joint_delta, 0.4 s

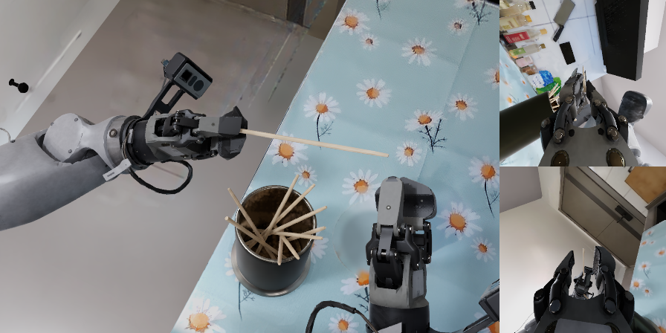R joints -83 -90 73 -127 -31 6 14, 467 -60 309, 83 39 40, 54 -36 -76, 35. L joints 37 -41 -29 -79 -83 -38 -53, 492 135 240, 29 -85 45, -25 38 89, 4. Camera 229 -10 757, 39 19 -90, 43 -90 0

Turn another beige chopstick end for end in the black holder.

R498497493504495499495501 L524501500471474507530496
